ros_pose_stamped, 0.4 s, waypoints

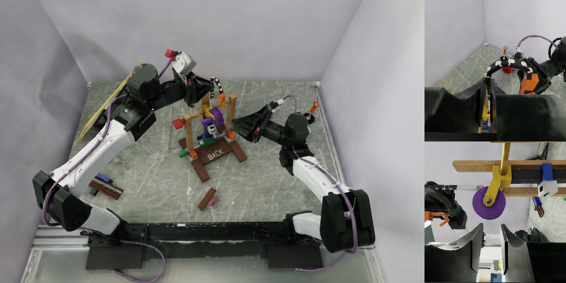R 293 -98 283, 51 86 0, 0 0 -100, 26. L 340 -15 413, 51 -86 1, -86 -51 2, 8. Camera -180 -11 963, 51 -2 -86, -1 -100 1
right_pose: {position: {x: 0.2935, y: -0.0981, z: 0.2830}, orientation: {x: -0.681, y: 0.187, z: -0.188, w: 0.682}}
right_gripper: {position: 0.0257}
left_pose: {position: {x: 0.3403, y: -0.0146, z: 0.4134}, orientation: {x: 0.613, y: -0.344, z: 0.614, w: 0.360}}
left_gripper: {position: 0.0080}

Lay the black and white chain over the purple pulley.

right_pose: {position: {x: 0.2933, y: -0.0981, z: 0.2828}, orientation: {x: -0.681, y: 0.187, z: -0.188, w: 0.682}}
right_gripper: {position: 0.0263}
left_pose: {position: {x: 0.3399, y: -0.0140, z: 0.4083}, orientation: {x: 0.603, y: -0.350, z: 0.620, w: 0.359}}
left_gripper: {position: 0.0000}
